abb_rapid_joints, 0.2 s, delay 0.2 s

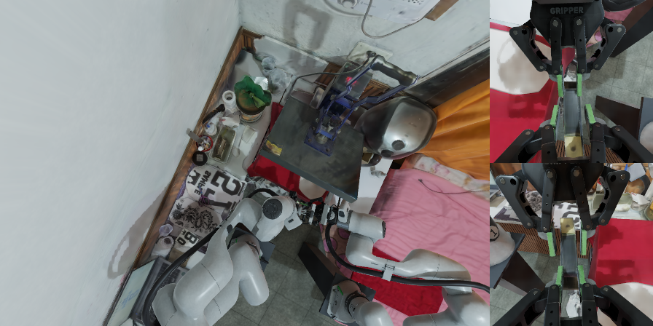R joints 136 -67 -102 -142 -38 171 -47, 338 172 184, -18 84 -51, 98 20 -1, 24. L joints -41 -50 45 -167 13 134 65, 327 212 203, 8 -41 -91, -98 -21 1, 41. Camera 377 489 1319, 3 2 -100, 41 -91 0
T_ROB_R: MoveAbsJ [136.3,-66.9,-101.6,-142.2,-37.7,171.4,-47.4], vmax, fine, tool0;
T_ROB_R: g_MoveTo 23.9;
T_ROB_L: MoveAbsJ [-40.9,-50.4,44.6,-167.2,12.6,134.2,65.0], vmax, fine, tool0;
T_ROB_L: g_MoveTo 41.1;

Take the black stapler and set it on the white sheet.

T_ROB_R: MoveAbsJ [130.6,-69.0,-100.4,-145.1,-37.8,169.1,-49.5], vmax, fine, tool0;
T_ROB_R: g_MoveTo 0.4;
T_ROB_L: MoveAbsJ [-32.1,-57.8,41.4,-164.8,12.7,126.7,59.3], vmax, fine, tool0;
T_ROB_L: g_MoveTo 83.7;
